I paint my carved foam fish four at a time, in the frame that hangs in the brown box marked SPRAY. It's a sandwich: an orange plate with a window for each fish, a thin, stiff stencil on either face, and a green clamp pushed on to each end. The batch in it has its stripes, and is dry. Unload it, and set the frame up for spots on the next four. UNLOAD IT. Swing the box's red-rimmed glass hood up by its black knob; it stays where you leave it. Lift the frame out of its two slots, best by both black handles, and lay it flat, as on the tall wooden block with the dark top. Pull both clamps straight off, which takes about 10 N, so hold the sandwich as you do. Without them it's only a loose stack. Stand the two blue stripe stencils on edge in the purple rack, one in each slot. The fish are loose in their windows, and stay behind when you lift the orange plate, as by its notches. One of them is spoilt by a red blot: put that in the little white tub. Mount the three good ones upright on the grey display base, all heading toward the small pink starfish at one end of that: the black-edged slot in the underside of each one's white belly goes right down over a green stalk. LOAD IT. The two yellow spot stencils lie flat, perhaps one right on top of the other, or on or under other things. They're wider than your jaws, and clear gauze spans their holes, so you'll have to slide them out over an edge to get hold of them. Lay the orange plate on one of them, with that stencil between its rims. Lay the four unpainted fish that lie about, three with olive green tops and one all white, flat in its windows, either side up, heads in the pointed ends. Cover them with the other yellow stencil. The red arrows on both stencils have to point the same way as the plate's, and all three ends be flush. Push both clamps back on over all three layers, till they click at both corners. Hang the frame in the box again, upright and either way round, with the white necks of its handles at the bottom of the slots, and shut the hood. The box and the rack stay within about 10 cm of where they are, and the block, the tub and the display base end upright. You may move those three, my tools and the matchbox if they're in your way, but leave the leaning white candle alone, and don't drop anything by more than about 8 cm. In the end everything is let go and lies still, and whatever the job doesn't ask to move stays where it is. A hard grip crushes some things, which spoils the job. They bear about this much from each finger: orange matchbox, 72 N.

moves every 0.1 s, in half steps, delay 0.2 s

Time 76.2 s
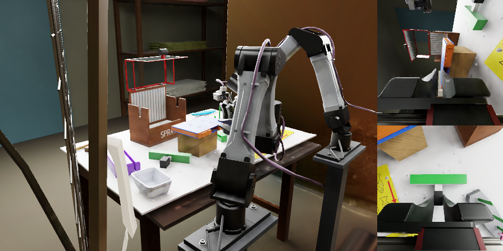C518 R537608545431567471461500592022 L527583496449501586505600501013

L502510501
L502506501
hold
hold
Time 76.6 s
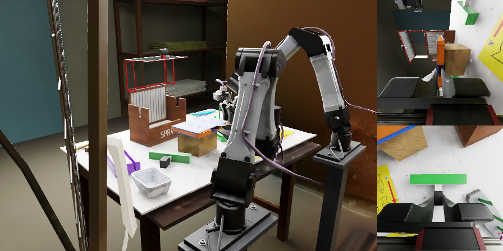C518 R537608545431567471461500592022 L527587495449504586502600496013

hold
R500500500500500500525
R501500498500500500525 L500498500
R500500500500500500519
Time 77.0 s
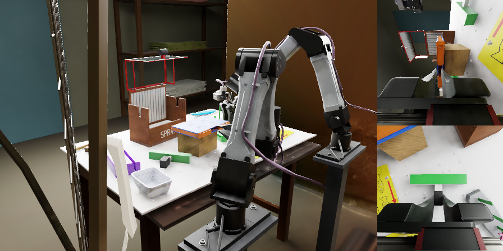C518 R537608545431567471461500592028 L527587495449504586502600497013

L497498501
hold
L497498501
R499494502 L497496501
R496492502 L497496501
R496490502
R496488502502500504500
R495482504
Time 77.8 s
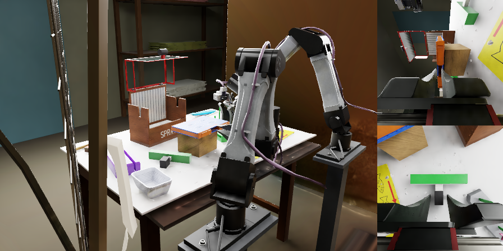C518 R538608544432567471461500592046 L526587495449504586502600496013

R495478504504500505500
R495472504504500505500
R494468506506500506500
R494462506506500509500
R491456506508500510500
R491454506508500510500
R491456506508500510500
R493456507508500510500
R493456507508500510500
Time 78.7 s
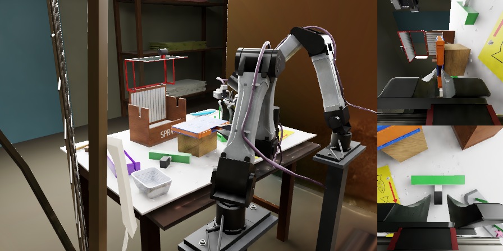C518 R537606545430566472461498592046 L526587495449504586502600496013

R494462506506500509500
R495468504506500506500
R495472504506500506500
R495472504506500506500
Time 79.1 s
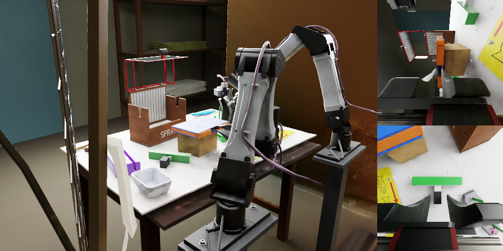C518 R537604545429565473461496592046 L526586495449504586502600497013

R495472504506500506500
R495476504504500505500
R498486503
R499494502
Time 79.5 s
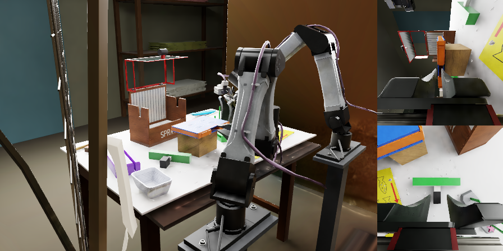C518 R536601545428564474461494592046 L526586495449504586502600497013

R499496502
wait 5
R499496502
R498496503
R499498502
R496498502
R496498502
R498498503
hold
hold
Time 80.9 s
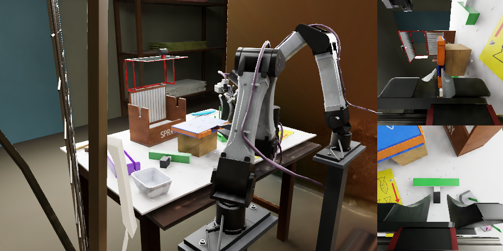C518 R536600546428564474461493592046 L526586495449504586502600497013

hold
L496502500
L490502501500498500500
L483502504500496500500
L481502504500494500500
L486502503
L488502504
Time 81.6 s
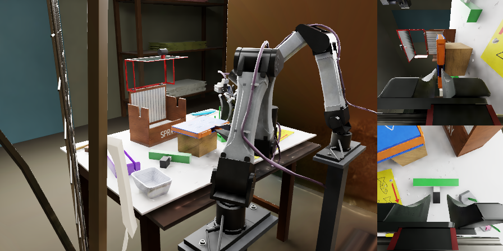C518 R536600546427564474461493592046 L524586495448504585502600497013

L490502505500496500500
L487502506
L487502506
L488502507500496500500
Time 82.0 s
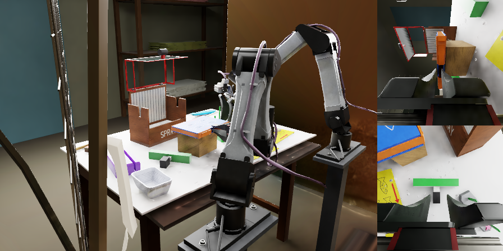C518 R536600546427564474461493592046 L521586495446504584502600497013

L494500506
L498500506
L501500506
L501500506
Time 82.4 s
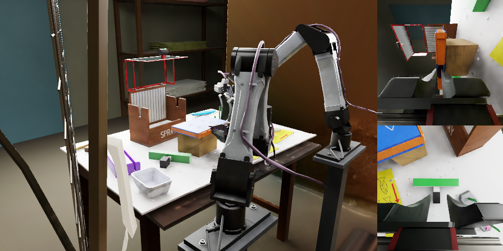C518 R536600546427564474461493592046 L519587495444504583502600496013

L501500506
L501500506
L501500506
L501500506
L502500504
L501502503
L502504501
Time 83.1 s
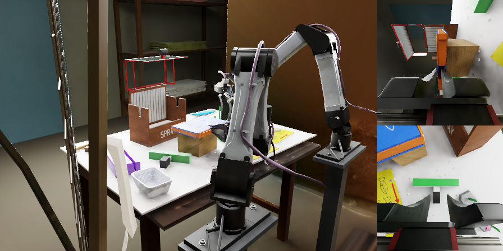C518 R536600546427564474461493592046 L519586496444504583502600497013

L500504500
L500504500
L500506500
L500506500
L500506500
L500506500
L500504500
hold
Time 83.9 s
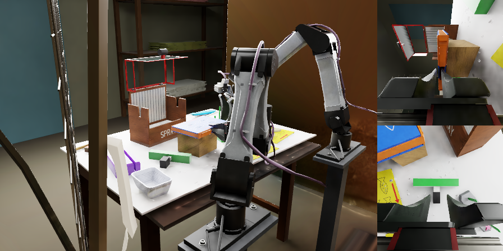C518 R536600546427564474461493592046 L520586496444504583502600497013

hold
hold
L501502498500500500487
L501500498500500500487
L499492497501500498500
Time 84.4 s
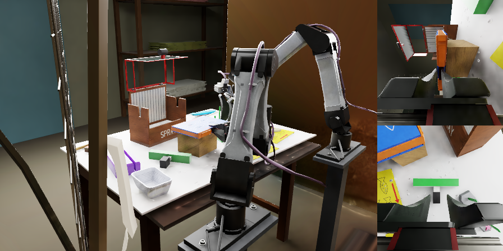C518 R536600546427564474461493592046 L520586496444504583502600497004

L499488497504500498500
L503476495
L507464493
L509452489501500498498
L510444488
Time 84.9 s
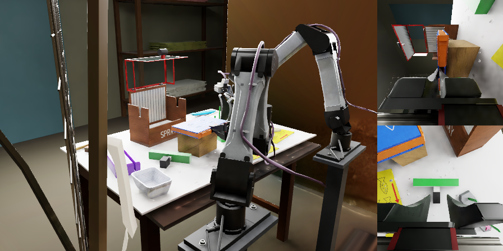C518 R536600546427564474461493592046 L520585497444504583502600496003

L497430486514498485498
L484420485523494475498
L461396475540488457498
L446380465550484444498
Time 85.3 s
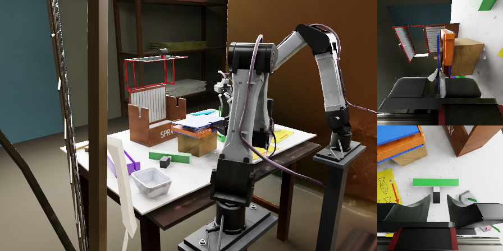C518 R536600546427564474461493592046 L519581496444507582502600493003

L411374471554478435498
L393374481554474428498
L372392503544472428498
L367400519541474429498
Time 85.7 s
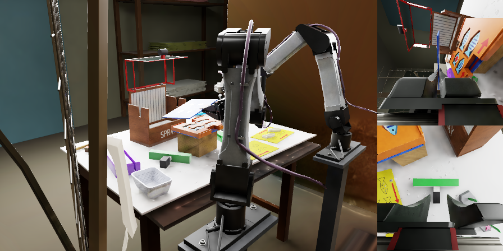C518 R536600546427564474461493592046 L508567491436511576524597505003

L362424515530474431498
L363442506523474431498
L369452485520470432498
L377462473518468431498
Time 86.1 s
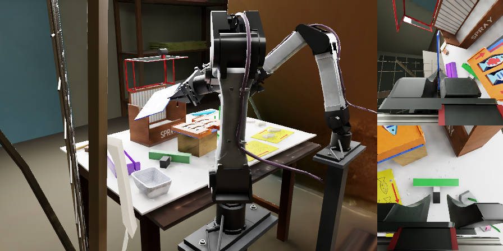C518 R536600546427564474461493592046 L482558490427532560550585516003

L398482455514468430498
L413490446512466429498
L433490445514466430498
L445490448516466432498
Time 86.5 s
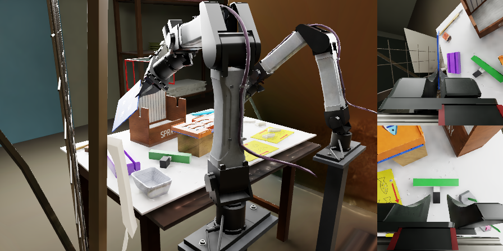C518 R536600546427564474461493592046 L457556476433565537575560530003

L458506468517474430498
L463522488515482429498
L472540518515496433498
L476552537517506440498
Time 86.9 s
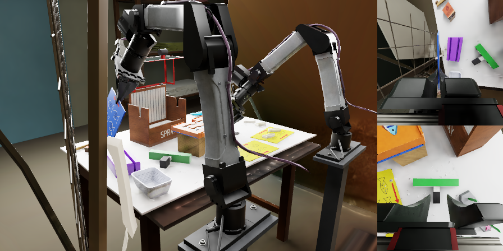C518 R536600546427564474461493592046 L446558463457588522583529547003

L490548541518510457498
L500538533517510473498
L508512524515510488498
L508494517512510496498
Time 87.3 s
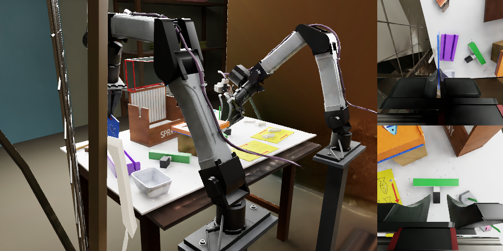C518 R536600546427564474461493592046 L442570466483596524587504549003

L505494510508508498498
L505494508506506499498
L503494507504506500498
L501494506504504500498
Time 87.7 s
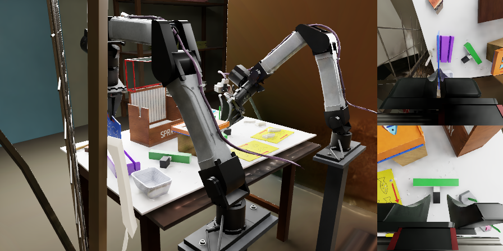C518 R536600546427564474461493592046 L443570467485595527588501548003

L500494504504504500498
L501494503
L499494502
L500496500
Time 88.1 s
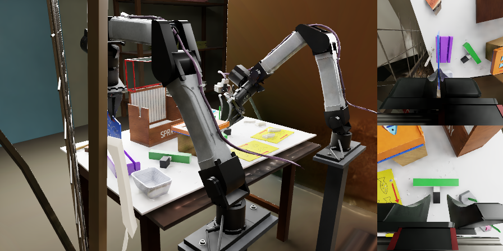C518 R536600546427564474461493592046 L443570468486595528589499546003

L500496500
L501496498
L501496498
L501496498
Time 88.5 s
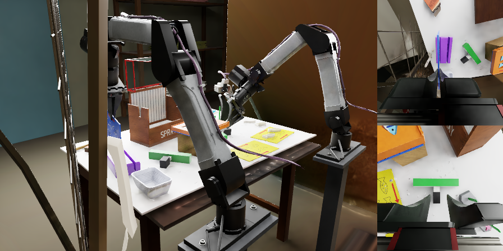C518 R536600546427564474461493592046 L443570468486595529589499546003

L501496498
L501496498
L501496498
L501496498
L501496498
L501496498
L501496498
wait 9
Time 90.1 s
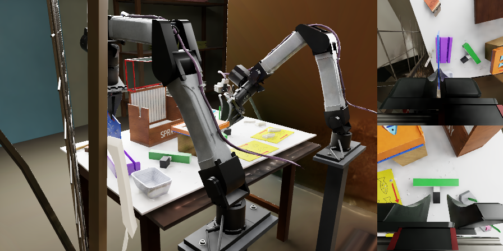C518 R536600546427564474461493592046 L443569468486595529589499546003

R508496484500506496505 L500502500
R515494469502512489505 L500504500
R539488440503528481507 L498506499
R559478419505540474505 L497504501
R589472410509564475507 L496504502
R612480411512584477505 L497504505
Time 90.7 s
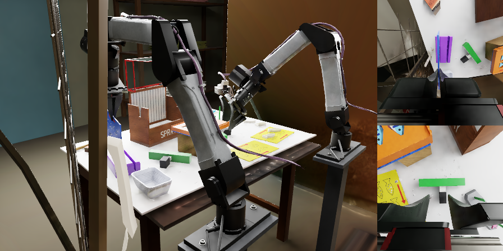C518 R540599537431569479467495594054 L443570468487595528589499546003

R612500434510600488507 L498506503
R595512466512612500505 L498508503
R558522499511618516507 L498508503
R527522517510618528505 L498506503
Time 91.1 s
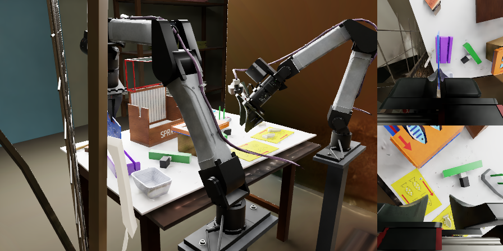C518 R552595520433574503493490599061 L443571468486595529589499546003

R488518526509614541506 L498504503
R464520527507610552500 L498504503
R470528521505596551500
R485526516505584548500
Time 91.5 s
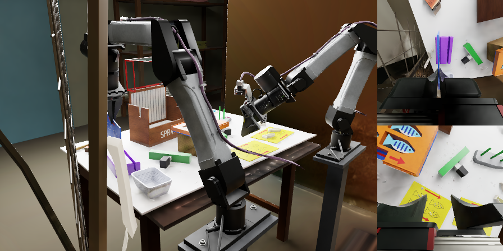C518 R546597516430557542546491588070 L443573468486595529589499546003

R504526519505564537500
R516532523505548525500 L498498503
R524522525505532515500
R529514521506522506500
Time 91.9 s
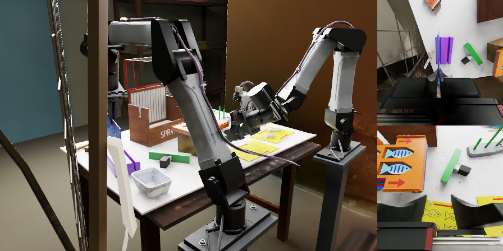C518 R540602515435543562570504571070 L443573468486595529589499546003

R528506516505516503500
R525504514504512500500
R524504511504510500500
R522504510506508499500
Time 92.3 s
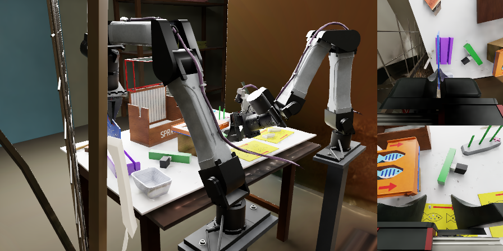C518 R541604516437541566574506567070 L443573468486595529589499546003

R518502509503506499500
R510500507
R505498503
R502496501
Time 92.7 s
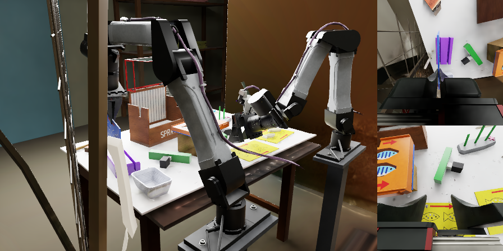C518 R543605517440540569576504565070 L443573468486595529589499546003

R500494500
R498496499
R498496499
R498496499
R498496499
hold
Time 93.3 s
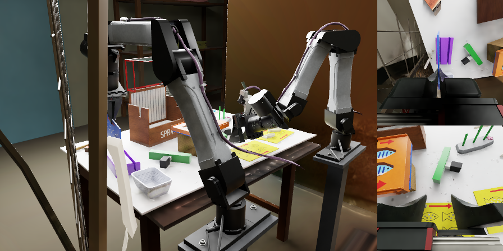C518 R544604518440540569577504564070 L443573468486595529589499546003

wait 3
L500502500
L500506500
L501512498
L501516498
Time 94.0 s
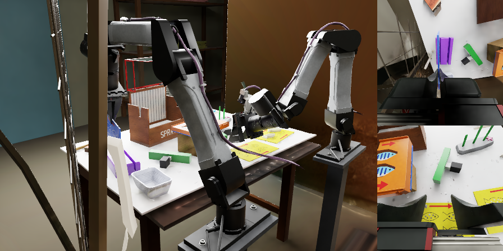C518 R544604518440540569577504564070 L443573468485594529589499546003

L501516498
L501516498
L501516498
L502514497
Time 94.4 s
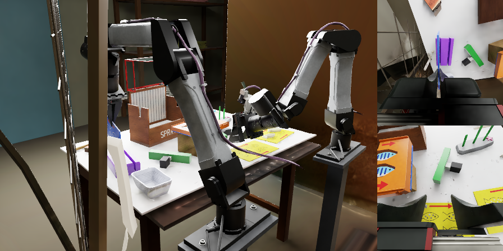C518 R544604518440540569577504564070 L443575469485594529589499546003

L502514497
L501518498
L501516498
L501520498
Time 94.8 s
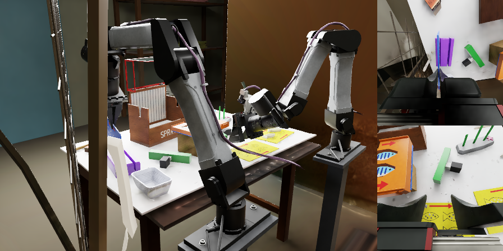C518 R544604517440540569576504564070 L443577468485594530589499546003

L499520497
L499518497
L499514497
L499514497
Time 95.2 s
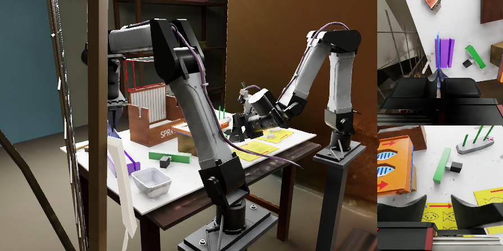C518 R544604517440540569576504564070 L443580469486594530589499546003

L499510497
L500506496
L499504497
L499504497
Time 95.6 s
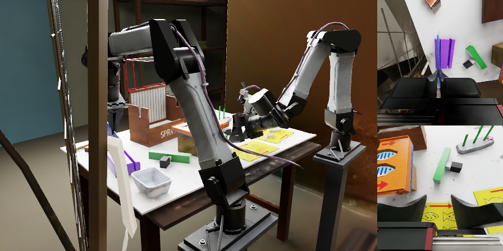C518 R544604517440540569576504564070 L443581469486594530589499546003

L499504497
L499504497
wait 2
R502504501501500498500 L499502497499500502522
R502510501502500497500 L498500499499500502522
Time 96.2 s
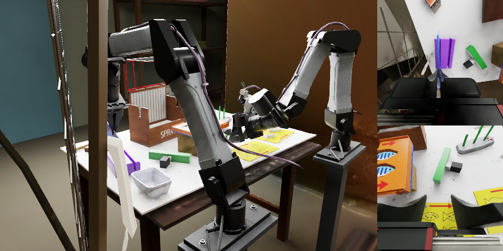C518 R544604517440540569576504564070 L443581468486595529589499546003

R506520502503500492500 L501500498499500502516
R509528501502502489500 L500504500
R512536500501500487500 L500502500
R514540497501498484500 L502500501
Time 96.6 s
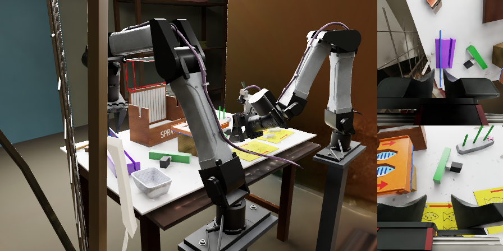C518 R544605517440541569577504564070 L443581468485594529589500546024

R512536496500498488500 L501498503
R510534495499496487500
R514528490499498490500 L499496502
R517526485498498492500 L499494502
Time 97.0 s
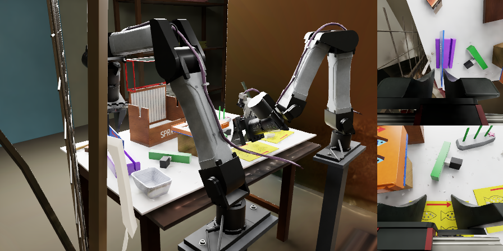C518 R545608517442543569576500565070 L443581468485594529589500546024

R524524477498498492500 L501490503
R530524472498498492500 L501486503
R532524468497496493500 L497482505
R536526471498498492500 L496478507
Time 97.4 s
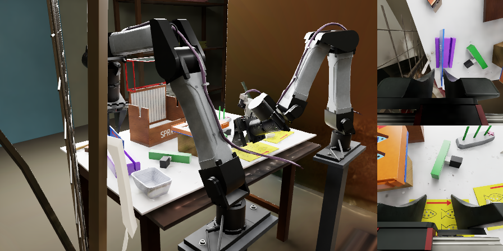C518 R546608515442543569576499565070 L443581468486595528589500546024

R536526473498500492500 L496478507
R536524473497500493500 L496480507
R534524477497500493500 L496480507
R532524480497500493500 L496478507
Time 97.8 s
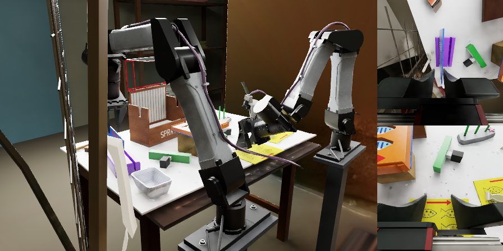C518 R550608510441543569576500565070 L443578467485595529589500546024

R525524487497500493500 L496478507
R520524494497500493500 L496480507
R513518499500500496500 L495482508
R508510503501502498500 L496484507
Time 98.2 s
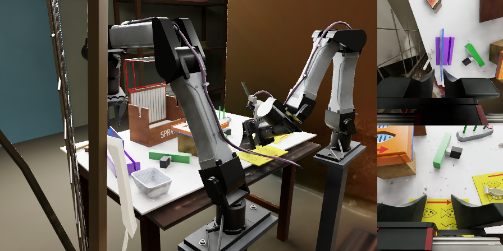C518 R552608508442543569576500565070 L443575468485594529589500546024

R503496502500502504500 L496492507
R500486500497502508500 L496502507
R498484499497502508500 L496508507
R494480498498502511500 L496508507
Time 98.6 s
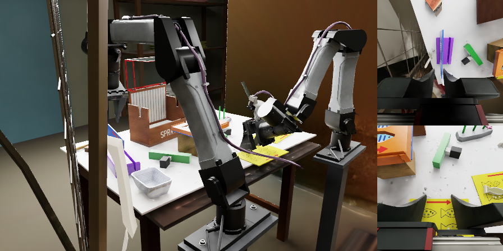C518 R552607508442543569576500565070 L443572468484594530589500546024

R496482500499502509500 L496508507
R496480500499502509500 L497512505
R496480500499502509500 L498516503
R496482500499502509500 L499516502
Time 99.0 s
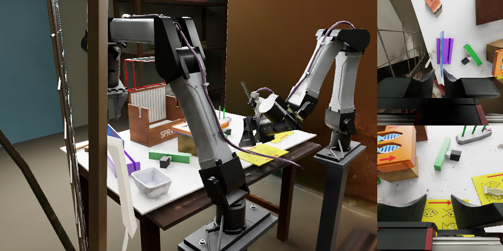C518 R551604508439541568576506564070 L443571468483594531589501546024

R496482500500502507500 L499508502
R496484500500502507500
R497488501
R499492502
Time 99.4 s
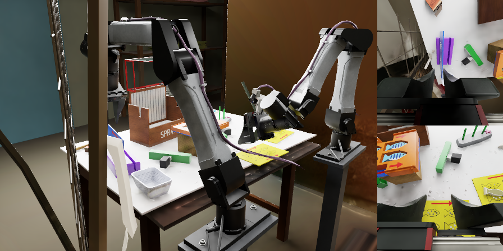C518 R550601507438539568576509564070 L442573468485594529589500546024

R499494502
R499496502
hold
hold
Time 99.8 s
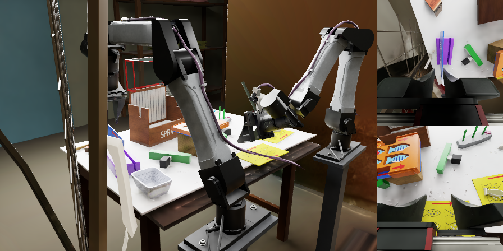C518 R550601507438539568576510564070 L442573468485594529589500546024

hold
R502492518499504497494 L519494503501506503512
R503488535498506492494 L536490507500510504512
R505476565495506482490 L575484506496520509518
R501464587492506476493 L605470506497528515512
R467442603486496467489 L639460502500542522518
